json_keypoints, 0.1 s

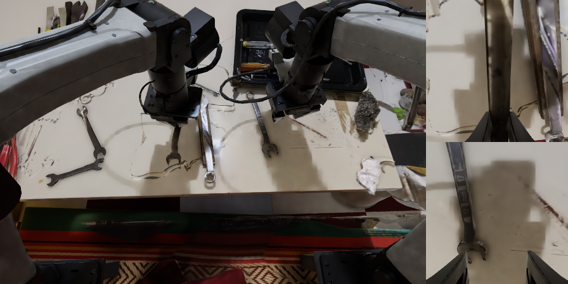R 325 -175 77, -3 -2 -100, 16 -99 2, 46. L 308 64 88, -2 1 -100, -16 -99 0, 14. Camera 59 2 557, 39 -2 -92, -3 -100 1
{"right": {"points": [328.4, -172.4, 197.2, 319.4, -142.6, 76.6, 329.9, -207.9, 77.9]}, "left": {"points": [310.2, 63.1, 207.8, 305.5, 47.2, 87.7, 310.9, 80.6, 87.9]}}

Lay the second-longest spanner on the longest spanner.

{"right": {"points": [328.1, -197.4, 209.4, 321.3, -166.0, 89.1, 333.9, -230.7, 89.6]}, "left": {"points": [303.3, 32.2, 213.2, 301.6, 20.6, 93.3, 302.8, 40.6, 93.1]}}
